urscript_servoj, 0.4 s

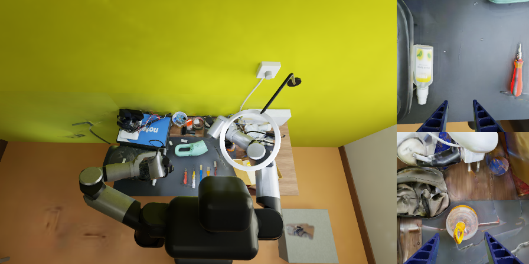R joints -90 -24 90 -53 -79 87 53, 448 -171 119, 0 -47 -88, -100 0 0, 50. L joints -63 85 -75 -137 67 69 15, 260 246 151, 14 0 -99, 0 -100 0, 29. Camera 61 57 1308, 36 -1 -93, 2 -100 1
servoj([-1.5739, -0.4193, 1.5782, -0.9242, -1.3832, 1.5190, 0.9230]) # right
rq_move(133) # right
servoj([-1.0970, 1.4850, -1.3003, -2.3935, 1.1631, 1.1982, 0.2632]) # left
rq_move(184) # left

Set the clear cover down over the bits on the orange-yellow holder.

servoj([-1.6996, -0.4528, 1.5196, -1.0007, -1.4480, 1.6481, 0.9496]) # right
rq_move(131) # right
rq_move(183) # left
